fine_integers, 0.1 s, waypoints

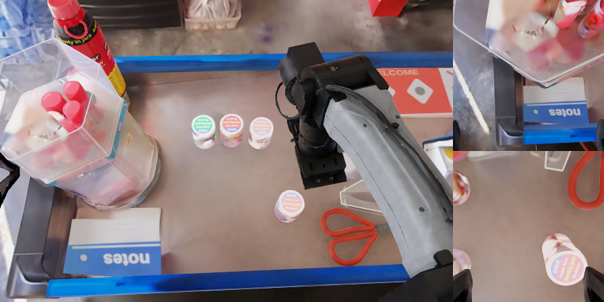R 350 -186 146, 3 -17 -99, -99 -14 -1, 80. L 272 291 316, 47 0 -88, -1 -100 -1, 98. Camera 118 -27 711, 41 -1 -91, -1 -100 0
35032,-18635,14608,22850,-19886,2017,8014,27223,29077,31589,-30382,260,-7631,9820

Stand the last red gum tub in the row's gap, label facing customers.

29701,-15423,13764,22561,-21945,413,8046,27225,29072,31601,-30378,279,-7640,9820
